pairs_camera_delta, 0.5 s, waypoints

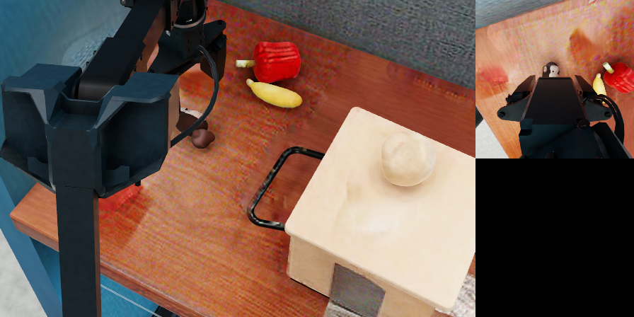R -50 -80 743, -1 56 83, 70 -59 40, 56. Camera 627, 0 -59 -80

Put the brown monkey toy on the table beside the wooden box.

position x=+0 y=+2 z=+4 rotation rx=-0.5 ry=-0.2 rz=-0.2 grip=+1
